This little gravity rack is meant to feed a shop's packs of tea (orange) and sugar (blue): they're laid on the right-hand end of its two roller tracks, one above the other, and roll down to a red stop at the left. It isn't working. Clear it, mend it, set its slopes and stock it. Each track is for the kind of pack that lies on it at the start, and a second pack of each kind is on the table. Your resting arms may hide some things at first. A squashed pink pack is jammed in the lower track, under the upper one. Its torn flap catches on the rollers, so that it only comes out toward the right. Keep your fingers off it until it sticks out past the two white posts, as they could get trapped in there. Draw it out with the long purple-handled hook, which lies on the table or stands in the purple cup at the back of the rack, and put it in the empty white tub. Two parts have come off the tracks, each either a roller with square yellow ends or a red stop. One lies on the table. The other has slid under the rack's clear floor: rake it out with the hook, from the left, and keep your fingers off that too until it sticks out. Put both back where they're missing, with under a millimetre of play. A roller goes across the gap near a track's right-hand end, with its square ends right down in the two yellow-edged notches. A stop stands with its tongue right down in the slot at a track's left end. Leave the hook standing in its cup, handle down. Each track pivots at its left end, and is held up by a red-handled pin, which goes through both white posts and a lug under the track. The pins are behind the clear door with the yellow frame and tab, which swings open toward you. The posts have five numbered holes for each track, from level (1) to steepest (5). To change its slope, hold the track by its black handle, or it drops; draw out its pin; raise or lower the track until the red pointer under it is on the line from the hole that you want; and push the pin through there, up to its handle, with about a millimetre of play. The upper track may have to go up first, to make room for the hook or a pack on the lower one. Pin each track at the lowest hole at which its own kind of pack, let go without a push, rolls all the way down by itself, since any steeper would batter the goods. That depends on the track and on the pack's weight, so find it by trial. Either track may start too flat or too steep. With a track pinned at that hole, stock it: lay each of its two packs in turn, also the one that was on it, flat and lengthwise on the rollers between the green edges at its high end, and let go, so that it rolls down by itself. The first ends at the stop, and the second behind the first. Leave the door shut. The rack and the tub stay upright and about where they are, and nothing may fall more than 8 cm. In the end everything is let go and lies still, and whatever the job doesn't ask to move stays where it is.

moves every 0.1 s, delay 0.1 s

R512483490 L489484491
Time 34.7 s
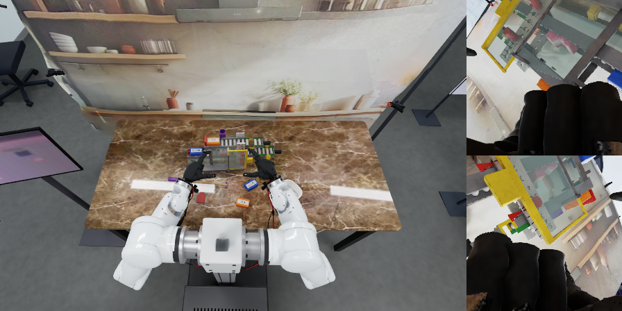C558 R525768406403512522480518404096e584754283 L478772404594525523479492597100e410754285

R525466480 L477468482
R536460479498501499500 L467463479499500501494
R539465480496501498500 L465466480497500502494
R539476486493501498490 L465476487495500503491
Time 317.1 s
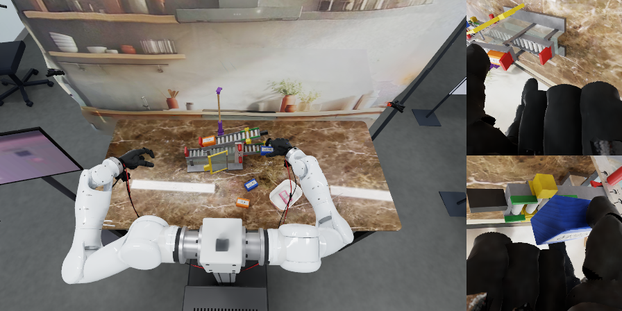C558 R551776433419558503496499400039e599740317 L411749399589546499480542589052e381728287

R501503515500497498500
R500504514500496498500
R500503515501497498500
R501503513501497498500
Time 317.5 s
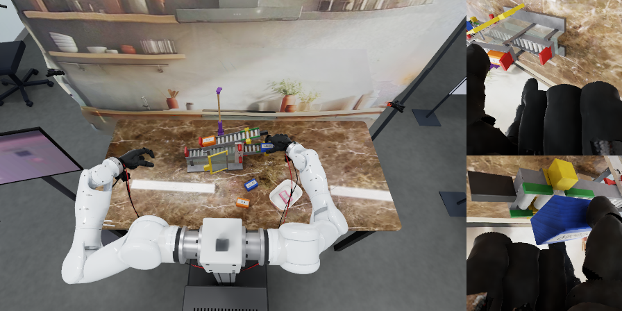C558 R552777439420560500500500400039e595738325 L411749399589546499480542589052e381728287

R500503510
R501502509500498499500
R500502508
R500502509500499499500
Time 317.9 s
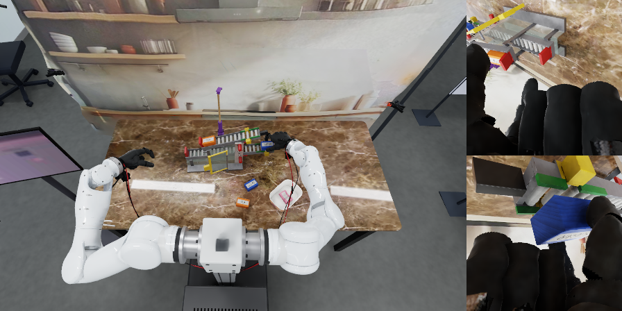C558 R552778442421561497504500400039e593737330 L411749399589546499480542589052e381728287

R499502508500498498500
R500501505
R500500503
hold
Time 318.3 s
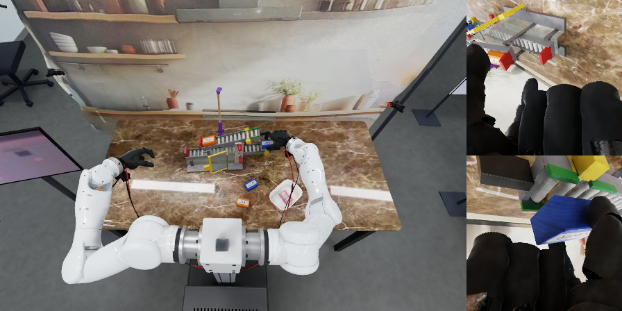C558 R553779444422562496505500400039e592736332 L411749399589546499480542589052e381728287

hold
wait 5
R498503499
R497506498499500501500
R497508497
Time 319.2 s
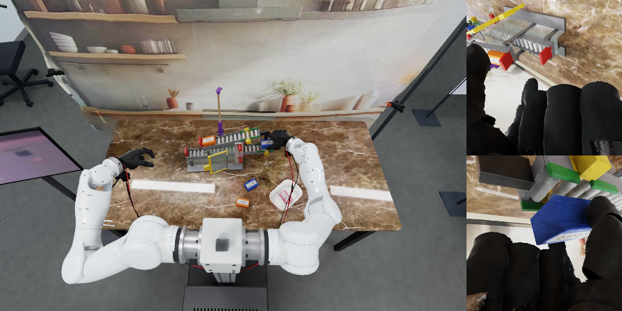C558 R552779444422562496505500400039e591736333 L411749399589546499480542589052e381728287

R499507498
R500507499
R501508499
R500507499
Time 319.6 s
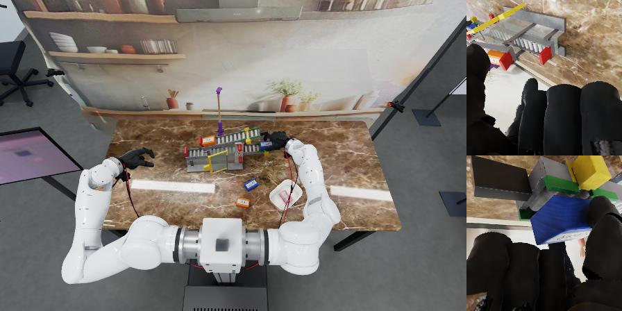C558 R552782444421561495505499400039e590737333 L411749399589546499480542589052e381728287

R500504499
R500502499
hold
hold
R500501500500500500521
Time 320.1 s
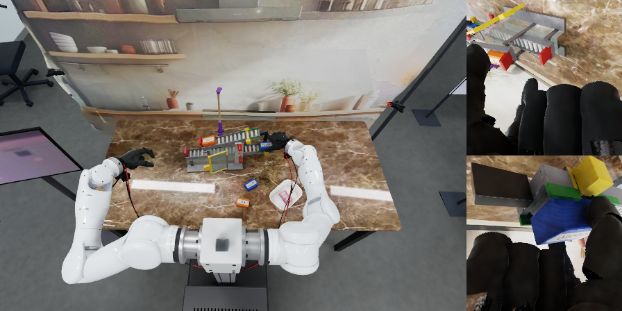C558 R552783444421561495505499400039e590737333 L411749399589546499480542589052e381728287

R500501500500500500521
R500501500499500500510
hold
hold
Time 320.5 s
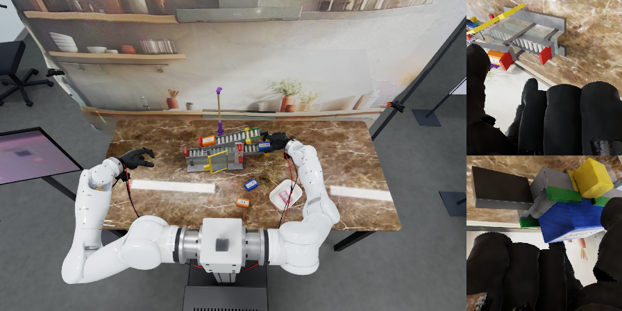C558 R552783444421562495505499400053e590737333 L411749399589546499480542589052e381728287

hold
hold
R506490501
R513481501
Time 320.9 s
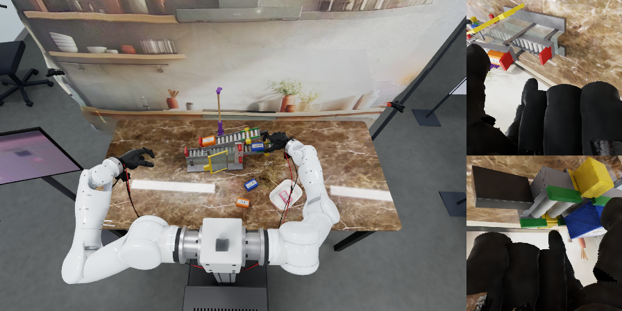C558 R552783443421561494506498400053e591736333 L411749399589546499480542589052e381728287

R518475503
R518475503
R510484502
R504493502
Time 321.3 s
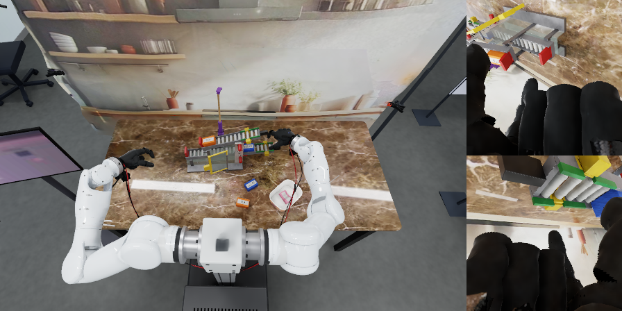C558 R558774444421561495505498400053e593734333 L411749399589546499480542589052e381728287

hold
hold
hold
hold
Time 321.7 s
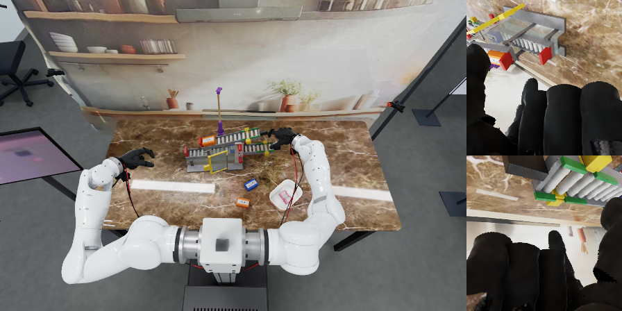C558 R558774444421561495506499400053e594734333 L411749399589546499480542589052e381728287

hold
hold
hold
hold
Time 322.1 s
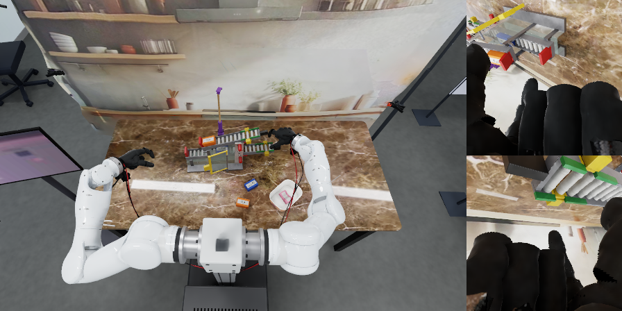C558 R558774444421561495506498400053e594734333 L411749399589546499480542589052e381728287

hold
hold
hold
hold
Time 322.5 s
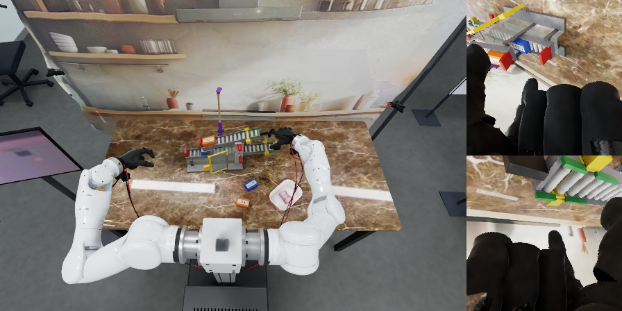C558 R558774444421561495505499400053e594734333 L411749399589546499480542589052e381728287

hold
hold
hold
hold
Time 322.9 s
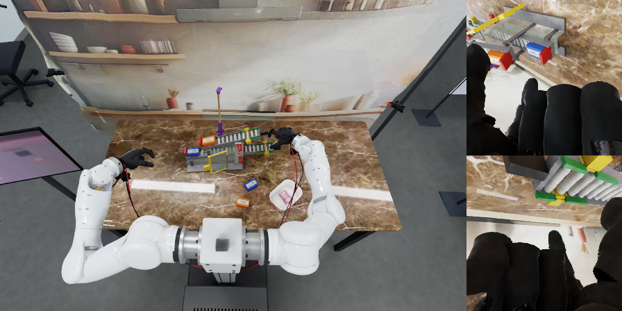C558 R558774444421561495505499400053e594734332 L411749399589546499480542589052e381728287

hold
hold
R511501490501500497500
R522502479501499495500
R527505473500499494500
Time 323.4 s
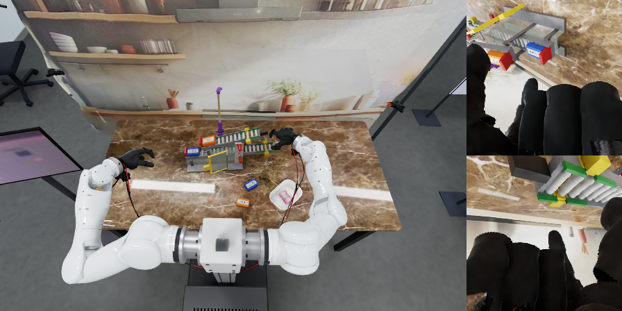C558 R563774440424564495505499400053e597733329 L411749399589546499480542589052e381728287

R515504482500499496500
R510505479501498495500
R511506471502497494500
R515508466502497492500
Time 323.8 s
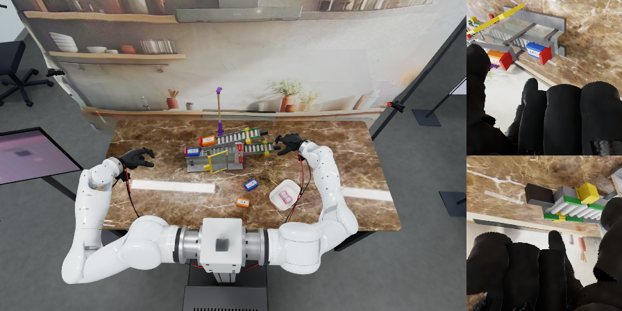C558 R569775431429570495508500400053e604732320 L411749399589546499480542589052e381728287

R508506477501497495500
R497509477501495495500
R490514472503493492500
R487517466503492491500
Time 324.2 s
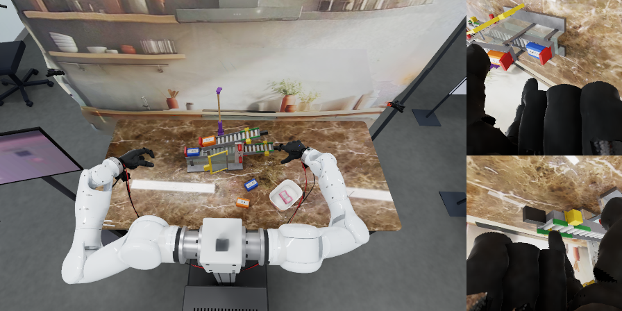C558 R570777422435576493513502401053e609730313 L411749399589546499480542589052e381728287

R490512477501495495500
R485514482500494496500
R478518482501491494500
R472522479502489494500
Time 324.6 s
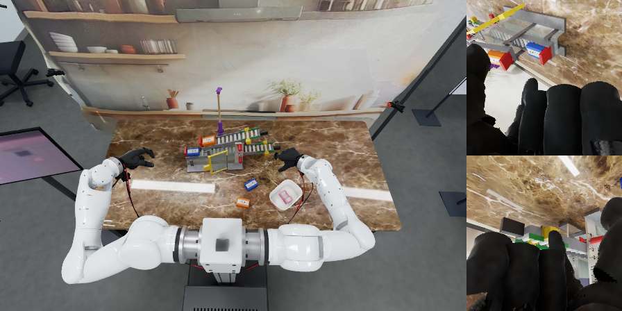C558 R565782414444582490522503402053e611729307 L411749399589546499480542589052e381728287

R479514485501493497500
R479515488500493497500
R475519489501491495500
R469521488501489496500
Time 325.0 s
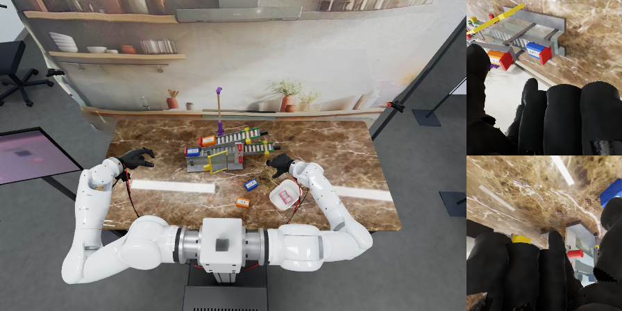C558 R555790408453587485535503406053e609731308 L411749399589546499480542589052e381728287

R477514492500492497500
R482512494500494498500
R484512496500494498500
R484512495500495498500
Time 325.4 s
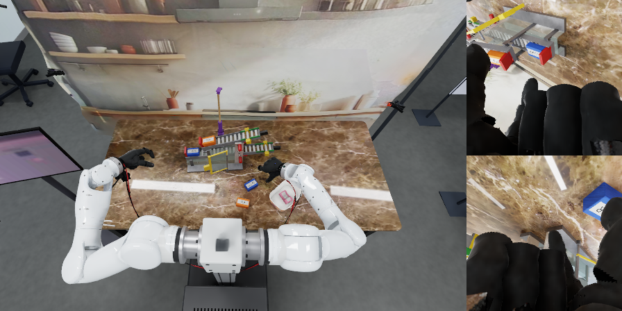C558 R547796406458589481545502410053e606735310 L411749399589546499480542589052e381728287

R487509497500496498500
R489507497500496499500
R491506498500497499500
R493506497500497499500
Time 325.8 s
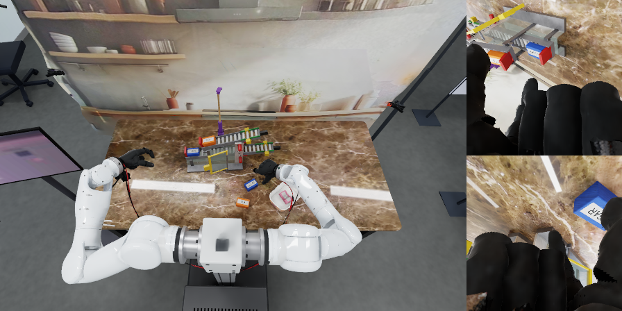C558 R543798406462590480549501413053e604736312 L411749399589546499480542589052e381728287

R493506497500497499500
R492506498
R492506498500497499500
R495504498
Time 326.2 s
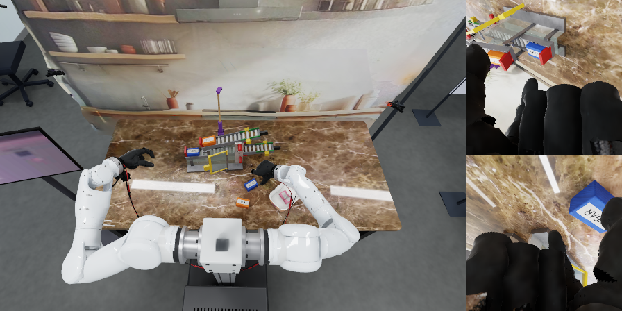C558 R541800405464591479552500414053e603737313 L411749399589546499480542589052e381728287

R497502499
R498501499
R498501498
R498501498
R498501498
R498501498
R498502499
R499502499
hold
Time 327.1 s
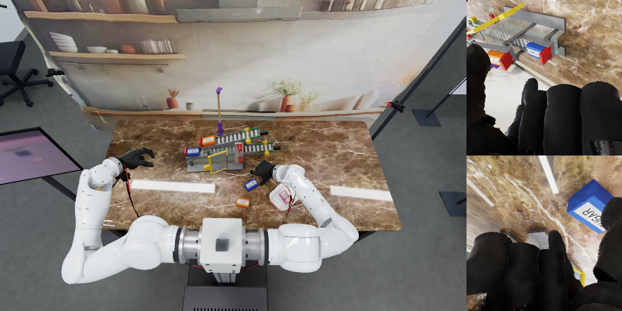C558 R540801405464591478552500415053e602738313 L411749399589546499480542589052e381728287

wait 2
R497508498
R495515497
R494518496
R495516496
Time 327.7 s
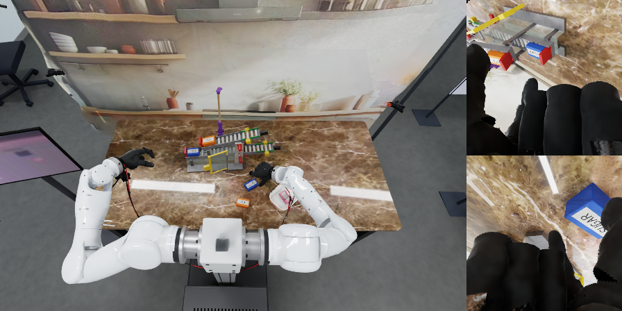C558 R539805405464591478553500415053e601739314 L411749399589546499480542589052e381728287

R497512497
R498507498
R498506499
R498507499
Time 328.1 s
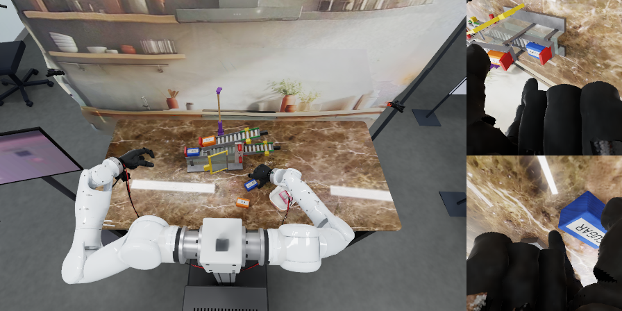C558 R538808404464591478553500415053e600740314 L411749399589546499480542589052e381728287

R498508498
R497508498
R497509498
R498506498
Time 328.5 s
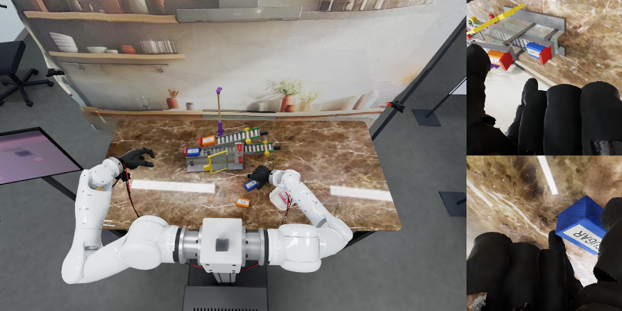C558 R537811404464591478553500415053e599741314 L411749399589546499480542589052e381728287

R499503499500501500495
R499501499500501500495
R499500499500500500489
R499500500500500501489
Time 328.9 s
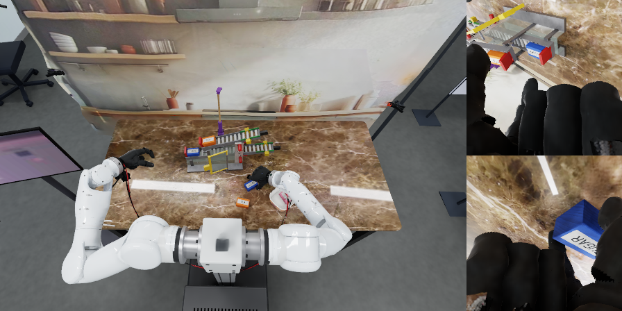C558 R537812403464591478552500415045e598741314 L411749399589546499480542589052e381728287

R500500500500500501489
R500500500500500500489
R500500499500500500489
R500500500500500500495
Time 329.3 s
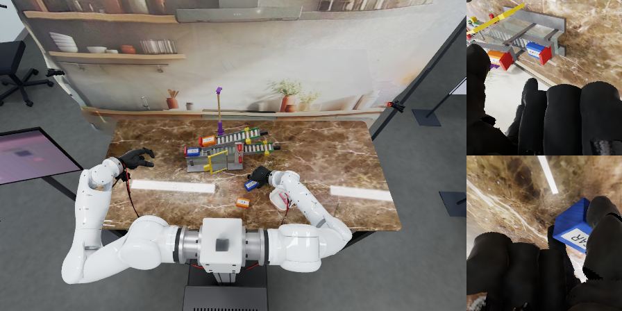C558 R537812404464591479552501415039e598741314 L411749399589546499480542589052e381728287

R500500500500500500495
R501500500500500500495
R501500500500500500505
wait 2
R502486501
R503471501499501500500
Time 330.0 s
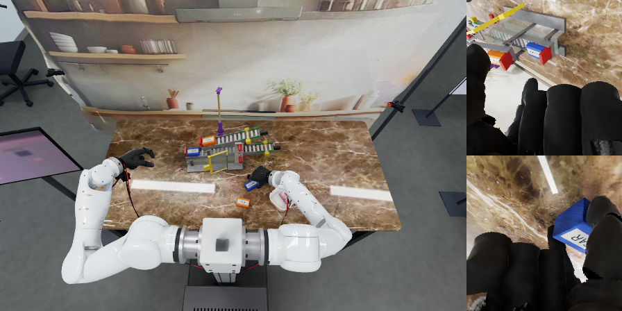C558 R537810403464591478552500415039e600740314 L411749399589546499480542589052e381728287

R516462511497505503500
R531463518496509506500
R541462524499510505500
R541462523501510504500
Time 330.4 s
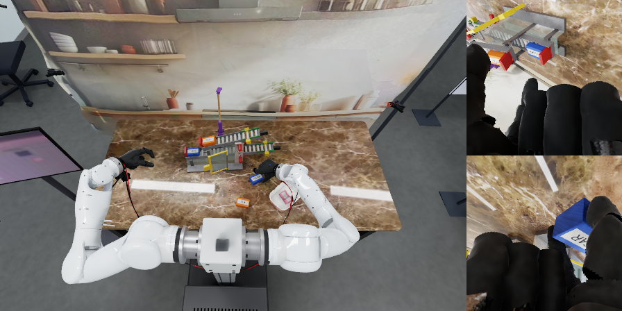C558 R547796408456587478543499410039e605736313 L411749399589546499480542589052e381728287

R538461524503510504500
R536460525505510504500
R529461532506511501500
R524463538507512499500
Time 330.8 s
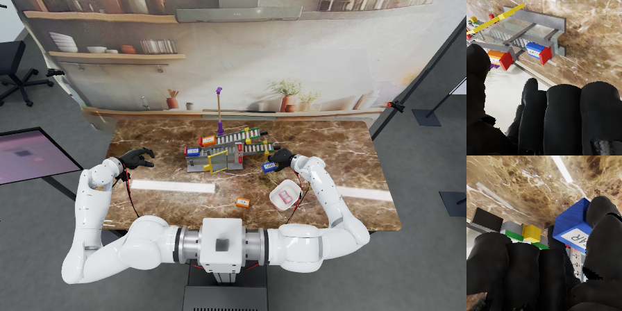C558 R563781418450586489529505404039e608731313 L411749399589546499480542589052e381728287

R508476538504511497500
R496489537501510495500
R488494533500508495500
R492495522500505497500
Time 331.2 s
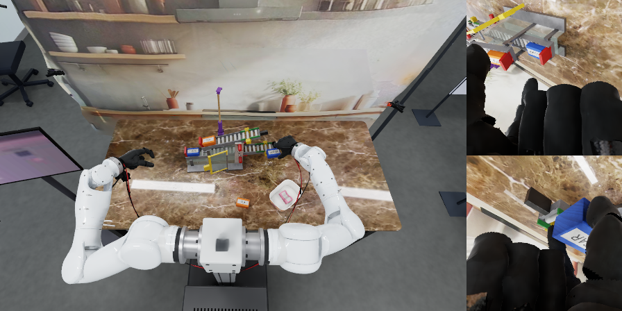C558 R565775431455589498516506402039e606731319 L411749399589546499480542589052e381728287

R491499517499503497500
R490504516498504496500
R488503514499503497500
R491502512499502498500
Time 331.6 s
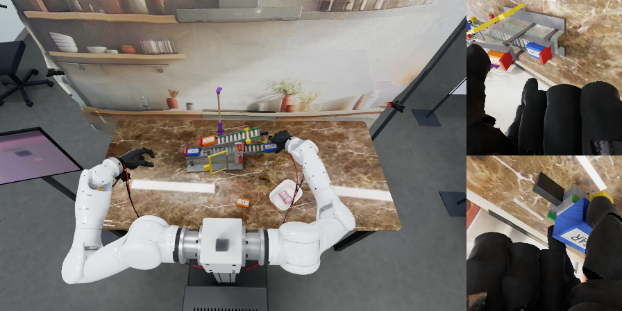C558 R561776439460592499510504401039e600733326 L411749399589546499480542589052e381728287

R493502510499502498500
R494502508499502498500
R494502506
R494501506500502499500
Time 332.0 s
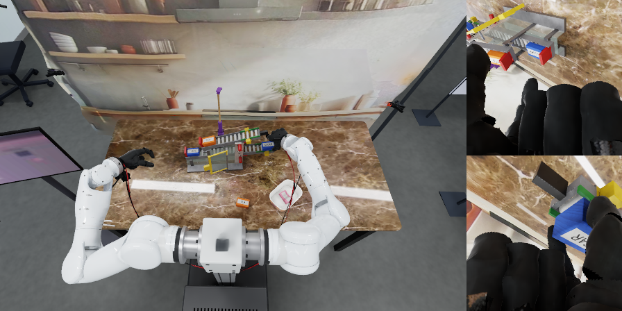C558 R559777442462593499508502400039e596733330 L411749399589546499480542589052e381728287

R495501507499502498500
R494501506
R496500505
R498500502
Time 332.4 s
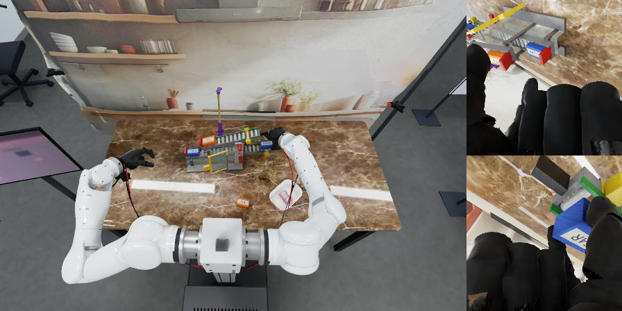C558 R558778444464593498506501400039e594734332 L411749399589546499480542589052e381728287

hold
R499499500
R499499500
R498499500
R498499500
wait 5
R500503500
R500506500
R501508500500500501500
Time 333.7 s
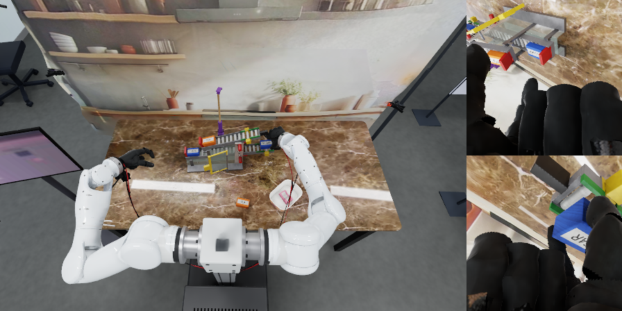C558 R558778444464593499506501400039e594734333 L411749399589546499480542589052e381728287

R501509499
R501510499
R500508499
R500505499
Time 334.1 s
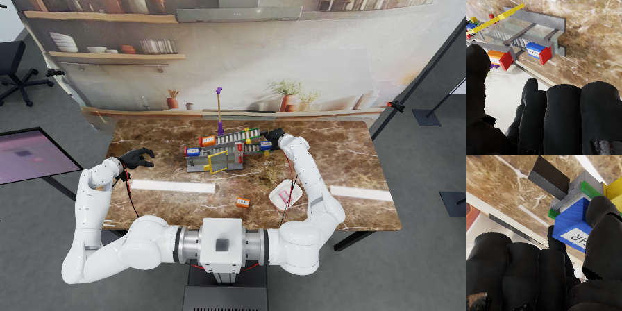C558 R558781444463593499506501400039e594734332 L411749399589546499480542589052e381728287

R500502499
R500502499
R500502499
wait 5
R500501500500500500521
R500500500500500500521
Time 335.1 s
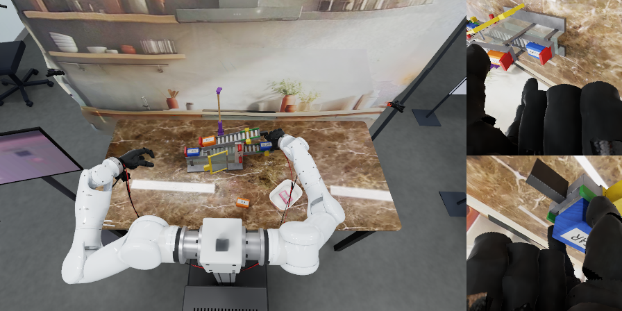C558 R558781444463593499506501400044e594734332 L411749399589546499480542589052e381728287

R500500500500500500510
hold
hold
hold
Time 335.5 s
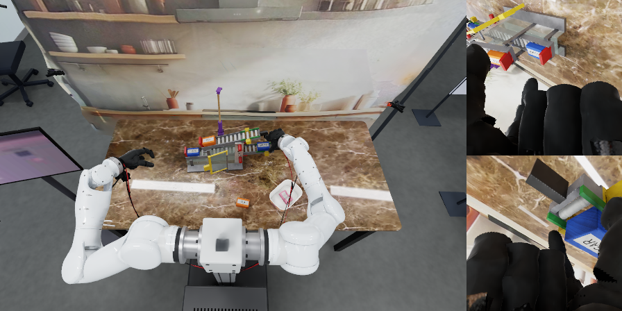C558 R558781444463593499506501400053e594734332 L411749399589546499480542589052e381728287

hold
R508493500
R517485500
R523479502
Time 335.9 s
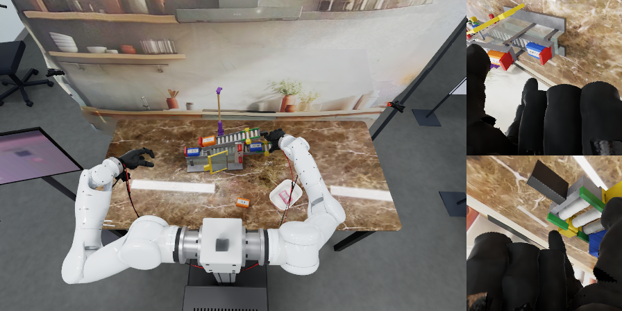C558 R560780443463593498507500400053e595734332 L411749399589546499480542589052e381728287

R523477503
R513485502
R506493502
R501497501
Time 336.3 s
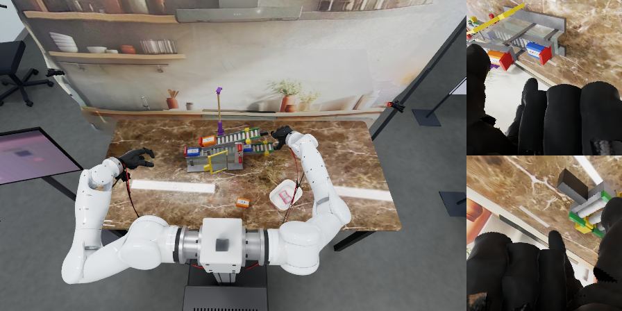C558 R566775444463593498506501400053e598731331 L411749399589546499480542589052e381728287

R501497501
R501497501
R501497501
R501497501
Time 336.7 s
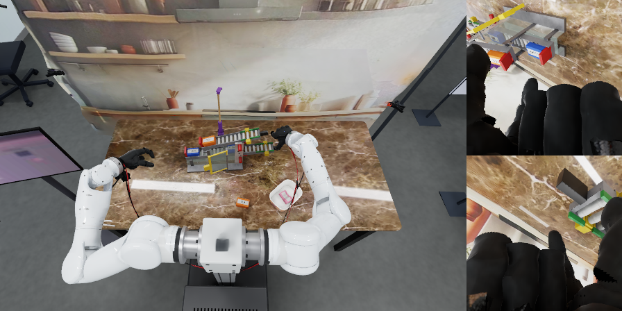C558 R566775444463593498506501400053e598731331 L411749399589546499480542589052e381728287

R501498501
R501498501
R501499501
hold
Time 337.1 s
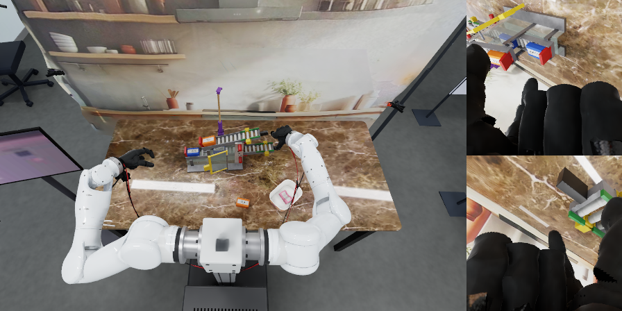C558 R566774444463593499506501400053e598731331 L411749399589546499480542589052e381728287

hold
hold
hold
hold
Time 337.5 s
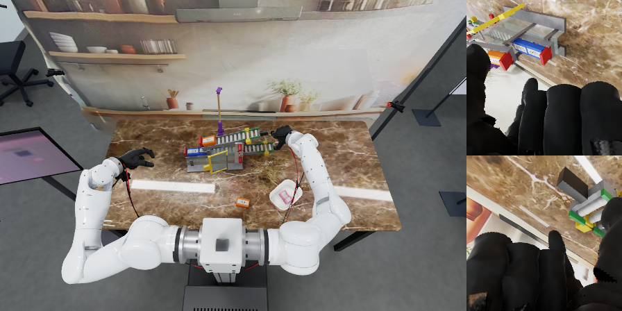C558 R566774444463593499506501400053e598731331 L411749399589546499480542589052e381728287

hold
R501485501499500507495 L512504497504505505500
R501470503498501514495 L524507495508510510500
R500463503499502515489 L529508494508511510500
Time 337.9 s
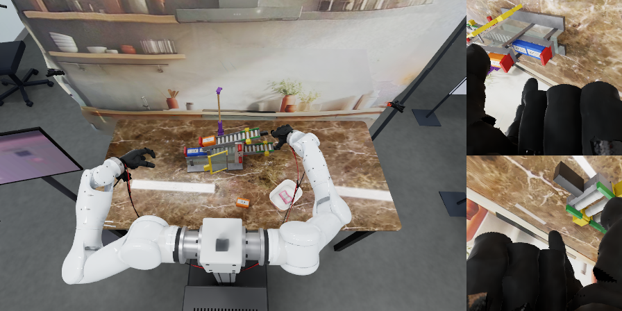C558 R566769444453588497506500400052e598730332 L415750398585553496483534592052e381729287

R495464501499501513489 L526507495508510509500
R494472499499500510494 L519505496506508507500
R491472499500500510493 L519505496505508507500
R487470498499500511495 L520505497507508508500
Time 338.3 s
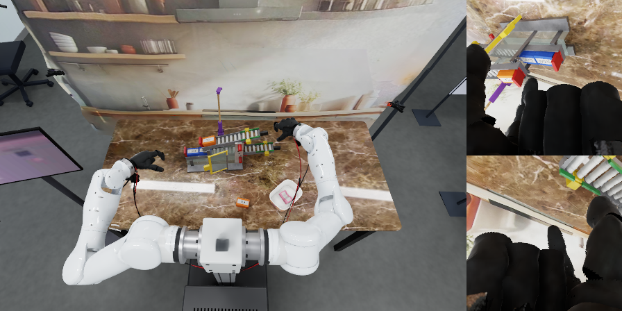C558 R563756444438579497505500400035e599729332 L423752396577563493491523597052e382729286

R487472499499500510500 L520504497506508507500
R483476500500499510500 L522504496507509508500
R478479500499499512500 L525505497509511511500
R479489500499500508500 L529505497510512511495
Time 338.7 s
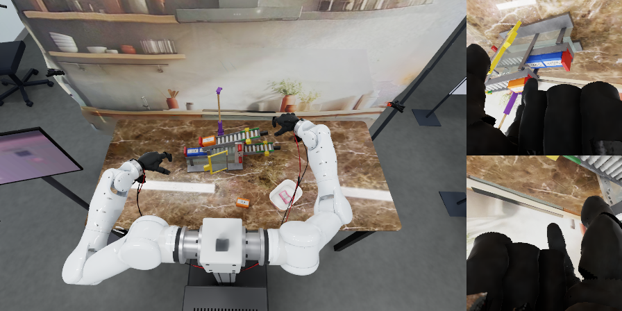C558 R556746444426567496505500400033e598729333 L432754395567574491501511599052e381729286

R483499500500500503500 L529504497510512511495
R486506498 L528503497510512511500
R489509498 L527503498510512511500
R492508498 L527503499510512511500
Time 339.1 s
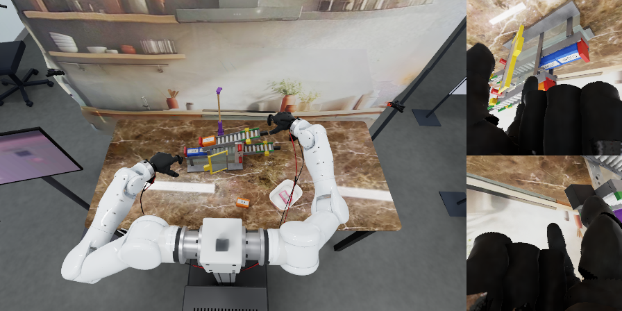C558 R552745444424565497505500400033e596730334 L441756394555583493515498599047e381728288

R493506498 L527502499510512511500
R495505499 L527502499510512511500
R497503499 L527502499510512511500
R498503499 L527501500510512511500e496497517
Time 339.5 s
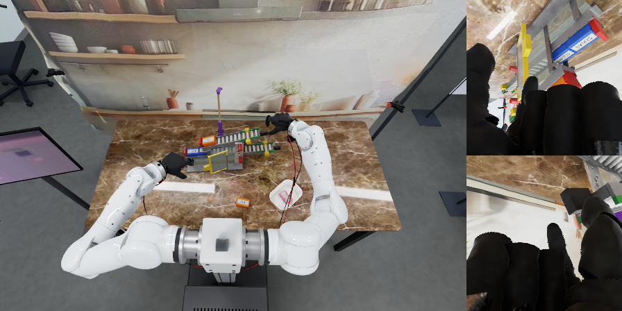C558 R550747444424565497505500400033e596731334 L452758394538593500534486593047e380727294

R498502499 L526501500510512511500e498499518
R498502499 L525501501511511512500
R499503499 L526500502511511511500
R498502499 L528499502510512510495
